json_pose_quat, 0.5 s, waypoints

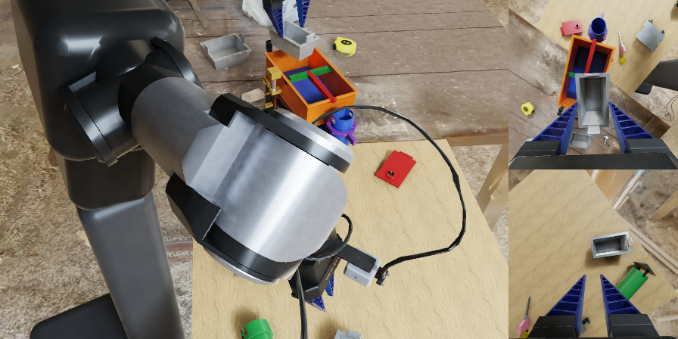R 196 -400 130, 24 -28 -93, -84 -54 -6, 30. L 427 127 304, 5 -25 -97, -97 -24 1, 62. Camera -108 -718 895, 32 61 -73, 89 -46 0
{"right": {"position": [0.196, -0.400, 0.130], "rotation": [0.065, 0.859, -0.477, 0.175], "gripper": 0.030}, "left": {"position": [0.427, 0.127, 0.304], "rotation": [0.083, 0.780, -0.613, 0.098], "gripper": 0.062}}

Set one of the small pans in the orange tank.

{"right": {"position": [0.154, -0.459, 0.113], "rotation": [0.094, 0.871, -0.434, 0.210]}, "left": {"position": [0.429, 0.064, 0.281], "rotation": [0.094, 0.706, -0.696, 0.091], "gripper": 0.020}}
